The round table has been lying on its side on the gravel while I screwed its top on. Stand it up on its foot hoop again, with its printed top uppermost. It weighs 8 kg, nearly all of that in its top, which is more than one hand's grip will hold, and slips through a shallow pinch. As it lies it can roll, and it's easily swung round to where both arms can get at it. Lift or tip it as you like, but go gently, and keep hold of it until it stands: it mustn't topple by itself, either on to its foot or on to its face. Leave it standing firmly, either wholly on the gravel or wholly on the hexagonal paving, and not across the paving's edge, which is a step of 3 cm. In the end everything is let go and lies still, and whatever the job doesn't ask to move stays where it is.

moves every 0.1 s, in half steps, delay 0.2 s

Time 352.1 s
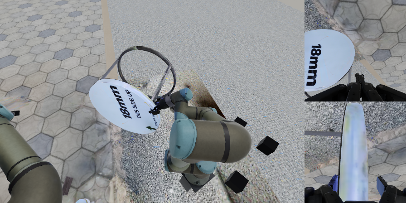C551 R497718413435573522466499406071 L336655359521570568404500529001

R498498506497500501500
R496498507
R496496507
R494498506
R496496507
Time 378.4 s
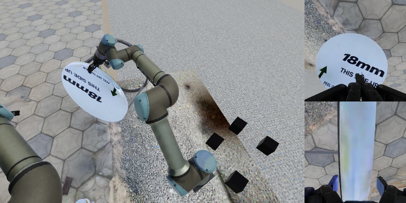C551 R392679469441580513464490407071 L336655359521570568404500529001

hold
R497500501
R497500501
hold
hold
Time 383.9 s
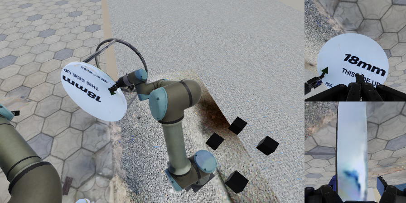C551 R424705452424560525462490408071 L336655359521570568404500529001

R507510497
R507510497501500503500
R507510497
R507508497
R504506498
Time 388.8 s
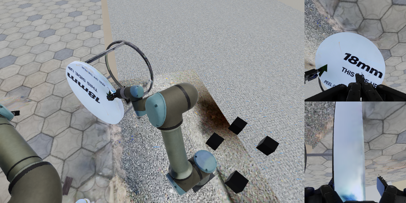C551 R423711439430556545441490420072 L336655359521570568404500529001

R489496484499508502500
R491496487
R491496487500504500500
R490496489
R491496487502504501500
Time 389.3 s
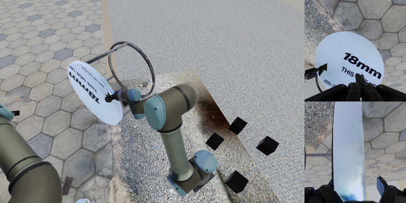C551 R421711436432556548437489423072 L336655359521570568404500529001

R492496490502504501500
R492496490
R490498489500504500500
R492498490
R492498490500504500500
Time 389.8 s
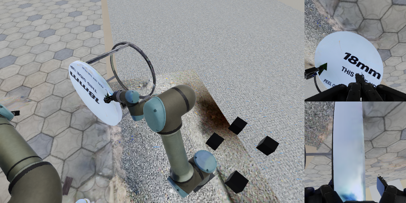C551 R420710435434555550435490425072 L336655359521570568404500529001

R493498493
R493498493
R493498493500502500500
R493498493
R493498493
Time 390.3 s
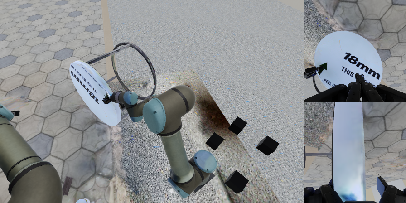C551 R419711434435556552433490427072 L336655359521570568404500529001

R494496494500502500500
R493496493
R493498493
R493496493500502500500
R493496493
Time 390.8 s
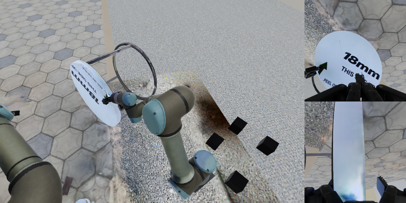C551 R419711433436556553431490428072 L336655359521570568404500529001

R492496495
R493496496
R493496496502500501500
R495498497
R495498497
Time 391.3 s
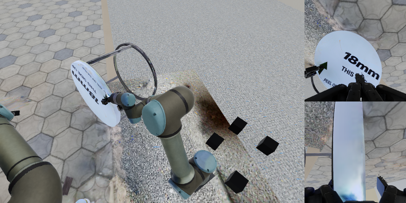C551 R418710432437556554430490429072 L336655359521570568404500529001

R497498498
R498498496
R498498496
R498498496
R497498498
R497498498
R498498496
R496496495499502502500
R495496492
R494496491500504500500
R493496489
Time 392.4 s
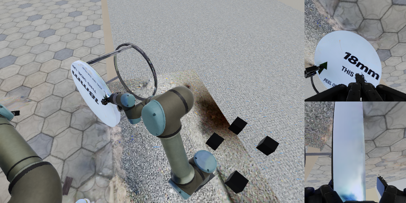C551 R418711432437556555429489430072 L336655359521570568404500529001

R491496487500504500500
R490494486500506500500
R488494485500508500500
R486494484502508501500
R486494484501508503500
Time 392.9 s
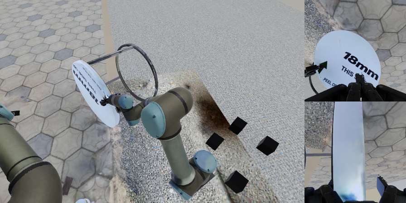C551 R416711429441556557426490433071 L336655359521570568404500529001

R485494483501508503500
R483496482500508500500
R482498484500508500500
R482498484500508500500
R484498485500510500500
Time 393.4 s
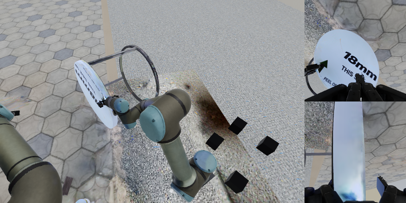C551 R414710426445556562421490439072 L336655359521570568404500529001

R484498485500510500500
R484498485500508500500
R484498485500508500500
R484498485500508500500
R481498485500510500500
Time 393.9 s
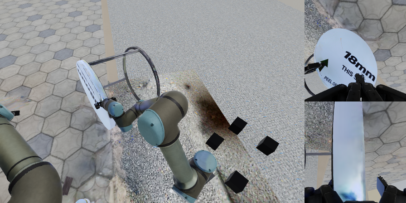C551 R411710423449556566417490445072 L336655359521570568404500529001

R482498487500508500500
R481498485500508500500
R482498487500508500500
R481498485501510503500
R482498487501510503500
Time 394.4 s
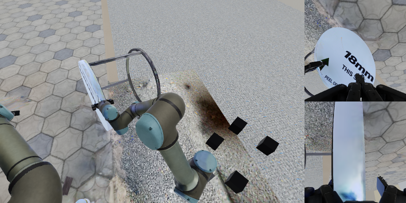C551 R408710420454556569413490451072 L336655359521570568404500529001

R482498487500508500500
R481498488500508500500
R481498488500508500500
R481498488500508500500
R481498488500508500500
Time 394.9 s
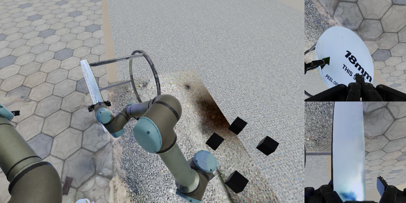C551 R405710418459555573410490458072 L336655359521570568404500529001

R486498491
R486498491500506500500
R488498493500504500500
R485498493500506500500
R492498495
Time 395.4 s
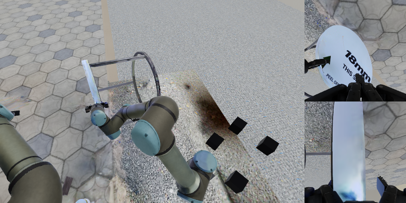C551 R402710416464556575408490463071 L336655359521570568404500529001

R490498494
R490500494500502500500
R490498494500504500500
R492498495
R492498495499504502500
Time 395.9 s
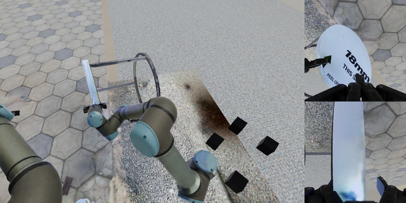C551 R400710415466556576407490465072 L336655359521570568404500529001

R489498495
R489498495
R493498496500502500500
R493498496
R493498496
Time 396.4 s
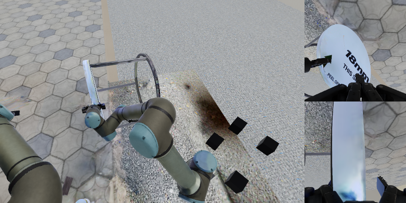C551 R399710415468556576406489468072 L336655359521570568404500529001

R492498495502502501500
R492498495
R493498496
R493498496500502500500
R492498495
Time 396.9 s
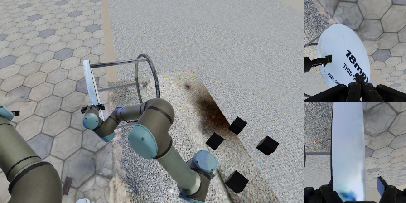C551 R398710414469555577405490469072 L336655359521570568404500529001

R492498495
R492498497
R494498498
R495498497
R497500498
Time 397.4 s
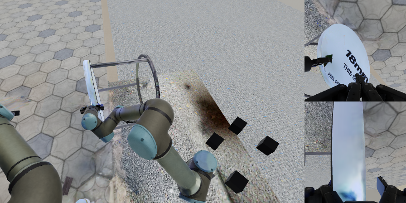C551 R397710414470555578405490471072 L336655359521570568404500529001

R497500498
R497500498
R497498498
R497498498
R497498498
R497498498
R499498497
R501498498
R504496498500502500495
R504494498
R507494497
R502494497
R504494498500500500495
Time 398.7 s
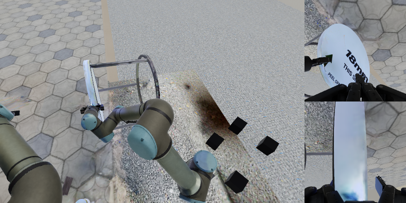C551 R398710414471556578405490471067 L336655359521570568404500529001

R503494499500500500495
R506494499500500500495
R504496498
R506494499502500501494
R504494500500500500494
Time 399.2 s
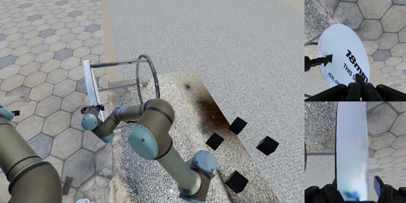C551 R399710413471556578405490471062 L336655359521570568404500529001

R506494499500500500495
R503494499
R504494498
R504494500
R504494500502500501496
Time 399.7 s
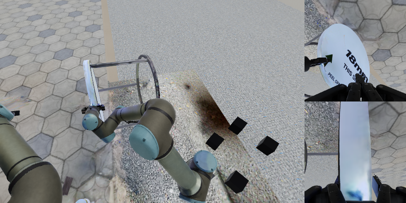C551 R400710413471556578405490471056 L336655359521570568404500529001

R502496501
R500496500500498500494
R501498498
hold
R501496498
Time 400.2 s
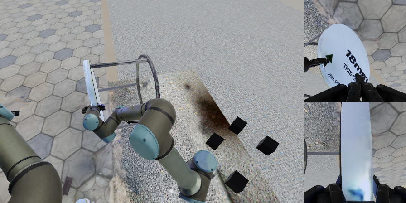C551 R401710413470556577405490471050 L336655359521570568404500529001

R500496500
R500496500
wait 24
R500500500500500500495
R500500500500500500495
hold
hold
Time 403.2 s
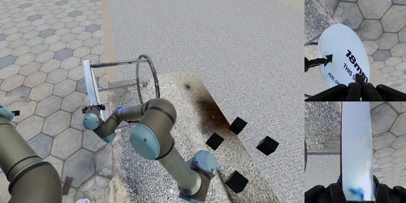C551 R401709413470556578405490471047 L336655359521570568404500529001

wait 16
R498502499
hold
hold
hold
hold
hold
hold
hold
R499502497
hold
R499502494
R500504493502500501500
R502506489
R503506488
R501506487
R502508485
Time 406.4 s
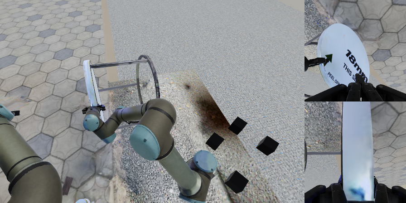C551 R401709412470555578405490471047 L336655359521570568404500529001

R502508485502500501500
R503508483
R502508485
R503508483
R502508485502500501500
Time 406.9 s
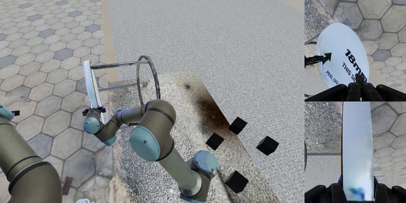C551 R402711409470554579405490471047 L336655359521570568404500529001

R503510483
R502506489
R502506489
R501506491502500501500
R502506489
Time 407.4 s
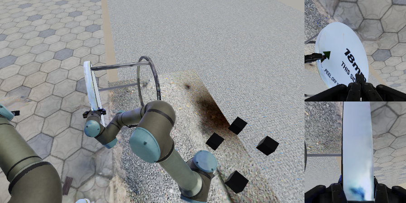C551 R402712407470554579405490471047 L336655359521570568404500529001

R502506489
R502506489
R502506489
R502504494
R502504494
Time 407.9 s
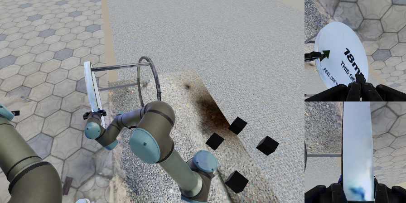C551 R403713405470553580405490471047 L336655359521570568404500529001

R502504494502500501500
R501504491
R500504493
R502504494
R502504494
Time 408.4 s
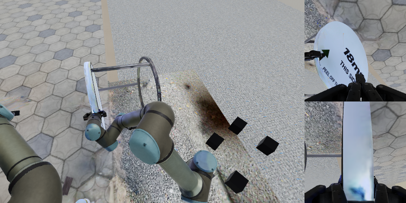C551 R403714404470552580405490471047 L336655359521570568404500529001

R502504494
R502504494
R502504494
R502504494
R502504494502500501500
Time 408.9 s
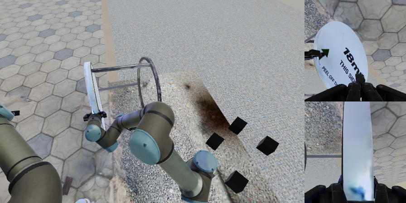C551 R404714403470552580405490471047 L336655359521570568404500529001

R502504494
R502504494
R500502496
R500502496
hold
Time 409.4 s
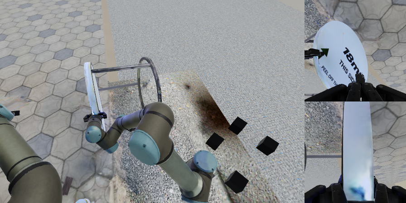C551 R404715402470552580405490471047 L336655359521570568404500529001

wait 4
R499504497
R500504496
R502506494502500501500
R503508492
R504508490
R502510489502500501500
R503512488504500500500
R503512488
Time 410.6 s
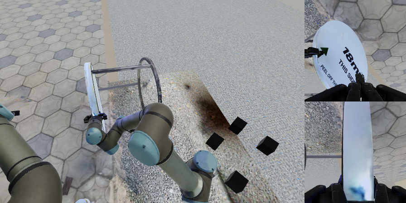C551 R404716400470550581405489471047 L336655359521570568404500529001

R504512486
R503512488502500501500
R504512486
R504512486
R504514486503500499500
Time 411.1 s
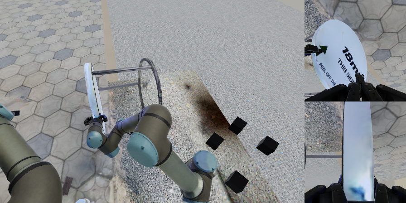C551 R405717398469548582405489471047 L336655359521570568404500529001

R502512485
R502512485
R504514486500500500500
R504514486
R504514486502500501500
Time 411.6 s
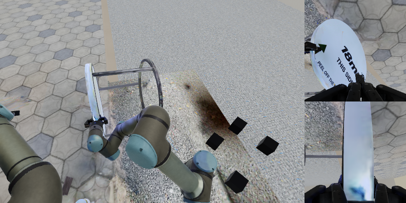C551 R406719395469546583405489471047 L336655359521570568404500529001

R503514488503500499500
R501510491
R503510492
R504512490500500500500
R504512490
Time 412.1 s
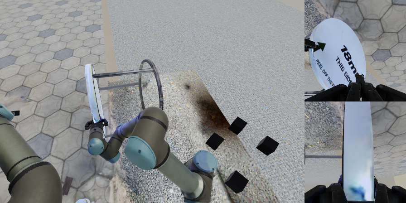C551 R406720393469545584405489471047 L336655359521570568404500529001

R503510492502502501500
R504510493
R504510493
R503508495
R505508496
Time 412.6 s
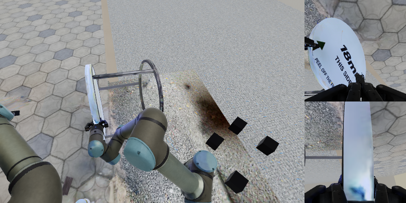C551 R406721391469544584405489471047 L336655359521570568404500529001

R503508495503500499500
R503510495
R505508496
R504508498
R505508496
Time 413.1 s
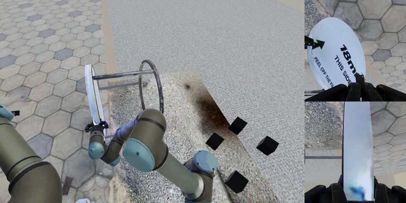C551 R406721390469543585405489471047 L336655359521570568404500529001

R505508496
R505508496
R506508499
R507508497502502501500
R505508496
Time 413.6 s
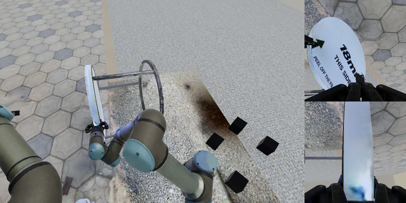C551 R407722389469543585405489471047 L336655359521570568404500529001

R507508497
R506506499
R506506499
R504506500
R504506500
R504506500
R504506500
R503506502
R505504503
R505504503
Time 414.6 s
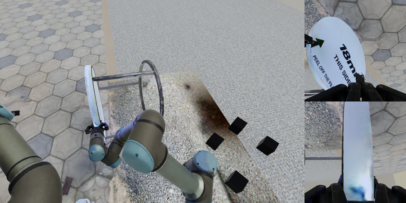C551 R407723388469542585405488471047 L336655359521570568404500529001

R505504503
R504506500
R503506499
R504508498
R502508497503500499500
R502510494
R503510492
R501512491
R502514489
R503514488503502499500
R503514488
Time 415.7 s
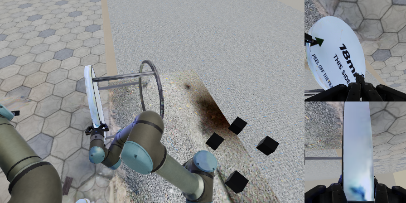C551 R407724386469541586405489471047 L336655359521570568404500529001

R503514488
R504512490
R503512488502500501500
R503514488
R505512489
